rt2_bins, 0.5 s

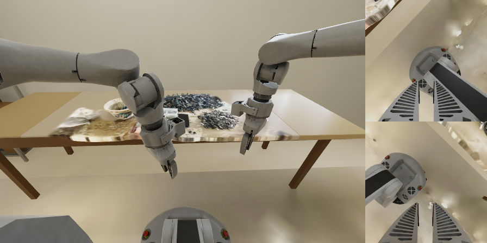R 246 -253 144, -1 0 -100, 70 -71 0, 34. L 126 70 142, 11 -13 -99, -72 -69 1, 34. Base. Camera -230 25 598, 84 0 -55, 0 -100 0

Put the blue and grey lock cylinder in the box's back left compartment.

0 132 130 132 129 126 129 180 94 158 141 155 151 135 181 128 128 128
